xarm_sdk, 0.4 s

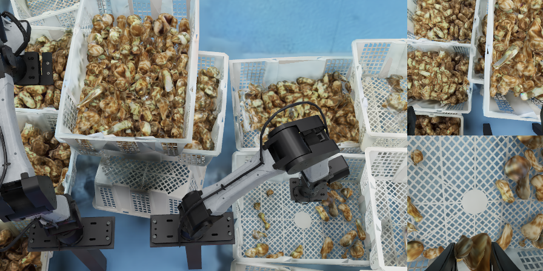R 144 -488 198, 11 -11 -99, -4 -99 10, 28. L 276 197 702, 49 1 -87, 1 -100 -1, 98. Camera -352 -164 1627, 44 -2 -90, -4 -100 0
right.set_servo_cartesian([144.3, -487.6, 198.3, 174.0, -6.4, -1.5])
right.set_gripper_position(245)
left.set_servo_cartesian([275.7, 197.1, 701.7, -179.3, -29.3, 0.1])
left.set_gripper_position(850)

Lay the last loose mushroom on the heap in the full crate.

right.set_servo_cartesian([211.0, -483.8, 221.3, 171.8, -11.6, -2.4])
right.set_gripper_position(219)
left.set_servo_cartesian([275.6, 196.9, 701.8, -179.3, -29.3, 0.1])
